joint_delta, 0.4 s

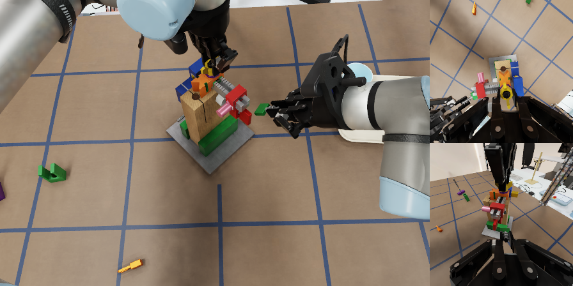R joints 82 -92 130 208 -47 304, 507 -128 227, 39 63 -66, 84 -54 -1, 17. L joints -111 -116 -67 -86 89 212, 586 -3 279, -1 -2 -100, 81 59 -2, 30. Camera 170 -22 809, 41 3 -91, -2 -100 -4

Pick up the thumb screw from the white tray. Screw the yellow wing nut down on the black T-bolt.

R500500500500500500483 L500500499501501430470
